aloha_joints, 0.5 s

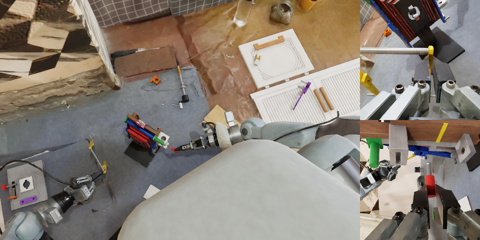R joints -67 43 -21 78 92 -19 -45, 269 -73 166, 32 92 -23, 3 -25 -97, 11. L joints 34 -24 51 -79 -6 -45 14, 335 200 188, 21 -86 -47, -89 3 -45, 5. Camera 98 18 1202, 25 -15 -96, -52 -85 0
[0.598, -0.411, 0.889, -1.371, -0.111, -0.792, 0.247, 0.05, -1.172, 0.745, -0.372, 1.355, 1.600, -0.324, -0.789, 0.11]

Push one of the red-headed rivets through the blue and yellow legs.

[0.671, -0.422, 0.928, -1.428, -0.370, -0.782, 0.250, 0.00, -1.021, 0.996, -0.455, 0.960, 1.550, -0.446, -1.162, 0.00]
